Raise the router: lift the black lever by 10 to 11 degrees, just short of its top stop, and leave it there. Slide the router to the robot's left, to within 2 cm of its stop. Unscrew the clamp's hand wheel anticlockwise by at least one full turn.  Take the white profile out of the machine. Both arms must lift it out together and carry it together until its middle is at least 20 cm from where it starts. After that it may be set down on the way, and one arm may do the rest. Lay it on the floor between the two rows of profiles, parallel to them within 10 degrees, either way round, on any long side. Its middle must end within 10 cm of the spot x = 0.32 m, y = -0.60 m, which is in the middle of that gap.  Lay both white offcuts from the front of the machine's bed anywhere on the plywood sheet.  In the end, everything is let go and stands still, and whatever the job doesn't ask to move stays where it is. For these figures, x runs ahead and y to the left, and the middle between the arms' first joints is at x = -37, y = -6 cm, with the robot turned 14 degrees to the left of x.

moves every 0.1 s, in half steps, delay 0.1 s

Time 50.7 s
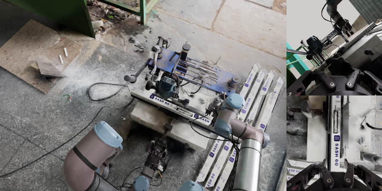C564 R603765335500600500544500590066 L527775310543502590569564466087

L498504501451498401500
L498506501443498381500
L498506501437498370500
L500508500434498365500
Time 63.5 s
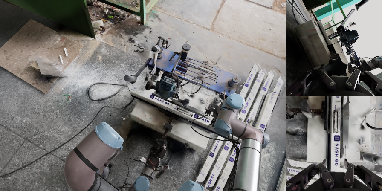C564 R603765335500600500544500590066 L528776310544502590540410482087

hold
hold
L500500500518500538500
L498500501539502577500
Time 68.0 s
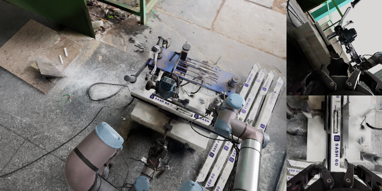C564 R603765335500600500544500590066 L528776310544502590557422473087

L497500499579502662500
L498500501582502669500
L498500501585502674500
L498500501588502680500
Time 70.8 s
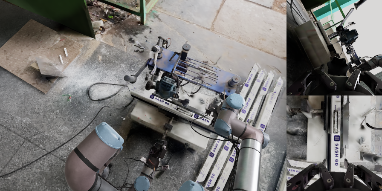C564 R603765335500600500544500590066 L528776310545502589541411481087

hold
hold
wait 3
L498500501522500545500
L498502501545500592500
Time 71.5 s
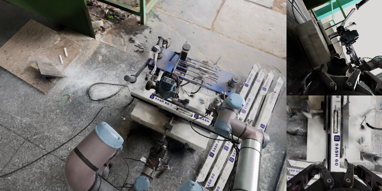C564 R603765335500600500544500590066 L528776310545502589541411481087

L498500501566502635500
L496500502581502663500
L496500502587502678500
L496500502593502689500
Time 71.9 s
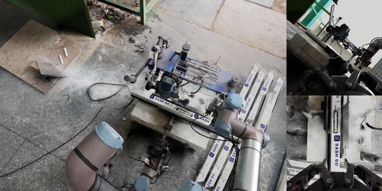C564 R603765335500600500544500590066 L528776310544502590578450463087

L498502501598502697500
L502504499602502706500
L504506498583502671500
L505508497565502633500
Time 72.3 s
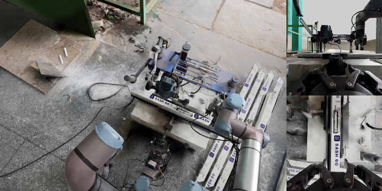C564 R603765335500600500544500590066 L528776310544502590588518457087

L507506496537500578500
L507504496512500523500
L505500497483500464500
L505498497463500422500
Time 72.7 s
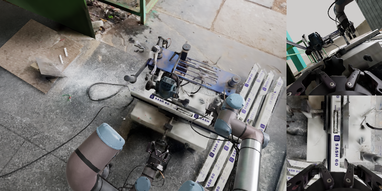C564 R603765335500600500544500590066 L529777309543502590578550462087

L505496497449500393500
L505494497441500377500
L504494498437498370500
L504492498435498367500
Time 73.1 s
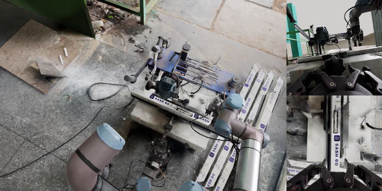C564 R603765335500600500544500590066 L529776309544502590590501456087

L502492499434498365500
L499492498434498365500
L497494499434500365500
L496496500434500365500
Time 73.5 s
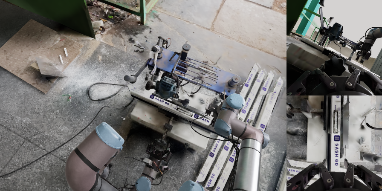C564 R603765335500600500544500590066 L529775309544502590578449463087

L496502500451500397500
L494508501466500429500
L496508500481500460500
L497508499491502480500
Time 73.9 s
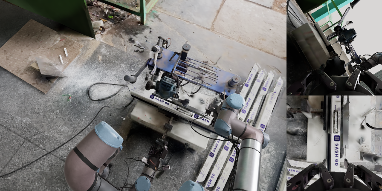C564 R603765335500600500544500590066 L528775310544502590543412480087

L497506499495502491500
L497504499
hold
hold
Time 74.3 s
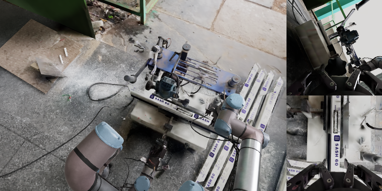C564 R603765335500600500544500590066 L528776310544502590540410482087

hold
hold
hold
hold
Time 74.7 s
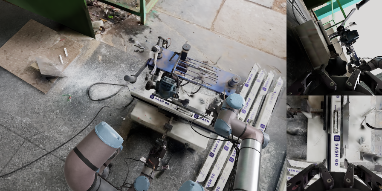C564 R603765335500600500544500590066 L528776310545502589540410482087

hold
L500500500522500545500
L500500500544500590500
L498500501564500631500
L498500501579500659500
L498500501587502674500
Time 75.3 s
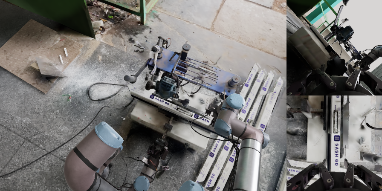C564 R603765335500600500544500590066 L528776310545502589564429470087

L498500501590502683500
L498500501594502690500
L498500501598502697500
L500502500601502704500
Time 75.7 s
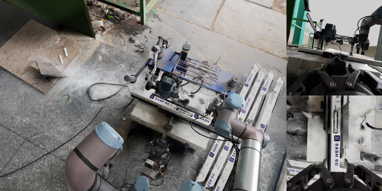C564 R603765335500600500544500590066 L528776310544502590590502456087

L502504499604502714500
L504506498587502678500
L505508497569500640500
L506506499540500583500
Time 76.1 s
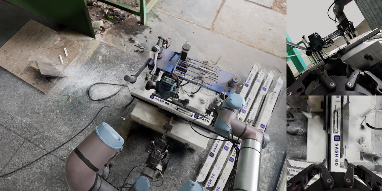C564 R603765335500600500544500590066 L528776310543502590567566467087

L506506499512500527500
L506502499483500464500
L506500499461498419500
L506498499445498389500
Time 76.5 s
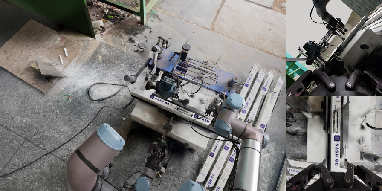C564 R603765335500600500544500590066 L528777309544501590558576471087

L506496499438498372500
L506496499434498365500
L504494500432498362500
L504492500431498360500
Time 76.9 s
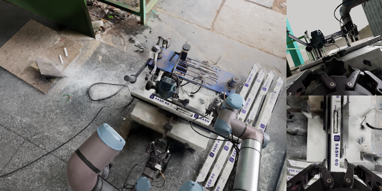C564 R603765335500600500544500590066 L529777309544502590585531458087

L503492501430498358500
L501492502430498358500
L499492503430498358500
L497494504430498358500
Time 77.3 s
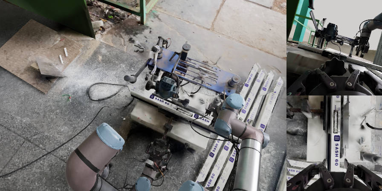C564 R603765335500600500544500590066 L529776309544502590582459460087

L496494505430498358500
L496500505446498393500
L494506506463498427500
L496508505479500457500
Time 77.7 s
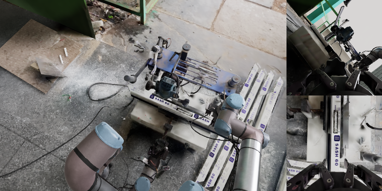C564 R603765335500600500544500590066 L528775309545502589548415477087

L496506502489500479500
L496504502494500489500
hold
hold
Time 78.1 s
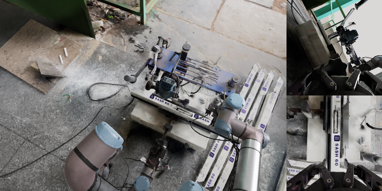C564 R603765335500600500544500590066 L528776310545502589541410481087

hold
hold
hold
L500500500519500540500
L498500501539500577500
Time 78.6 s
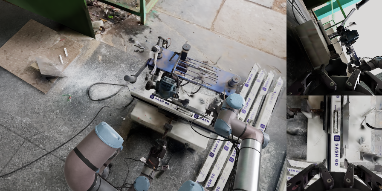C564 R603765335500600500544500590066 L528776310545502589540410482087

L498500501557500615500
L498500501568502638500
L500500500575502651500
L500500500576502657500
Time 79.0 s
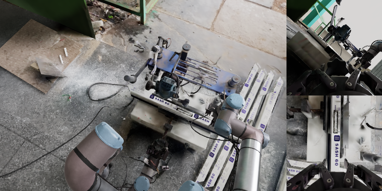C564 R603765335500600500544500590066 L528776310544502590575445464087

L500500500578502660500
L500500500579502664500
L498498501580502666500
L496496502582502669500
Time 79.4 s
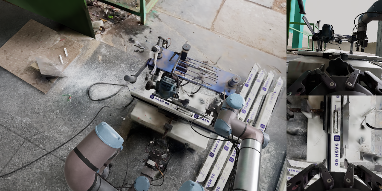C564 R603765335500600500544500590066 L528776310544502590590502456087

L495494503565502633500
L493492504549502599500
L493494504532500563500
L495494503519500535500
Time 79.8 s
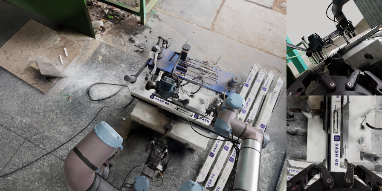C564 R603765335500600500544500590066 L527775310543502590570562465087

L496498502498500496500
L498500501485500467500
L498502501466500429500
L498504501451498401500
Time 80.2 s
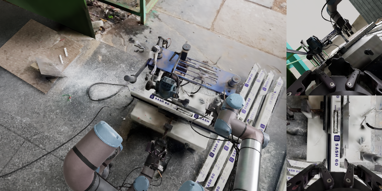C564 R603765335500600500544500590066 L527775310543502590570562465087

L498506501442498379500
L498508501436498369500
L500508500432498362500
L501510502431498360500
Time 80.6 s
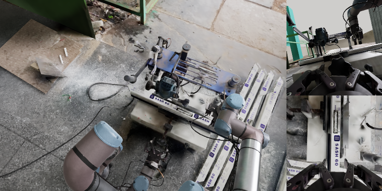C564 R603765335500600500544500590066 L527776310544502590589515457087

L503508501430498358500
L504508500430498358500
L504504500430498358500
L506502499430496358500
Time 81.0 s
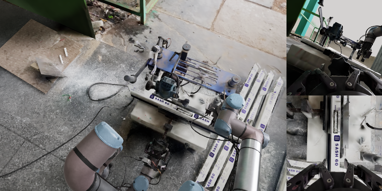C564 R603765335500600500544500590066 L527777310545502589579451462087

L506498499448498392500
L506494499465498426500
L504494500480498459500
L501496502491498480500
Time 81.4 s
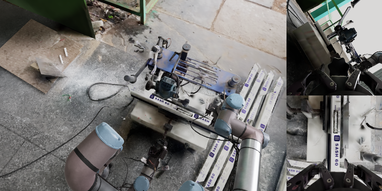C564 R603765335500600500544500590066 L528776309545502589543412480087

L501496502495498491500
hold
hold
hold
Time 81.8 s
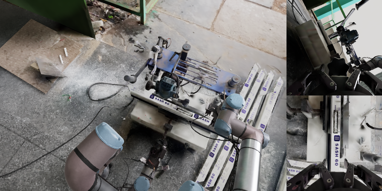C564 R603765335500600500544500590066 L528776309545502589540410482087

hold
hold
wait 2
L500502500522502545500
L500502500543502588500
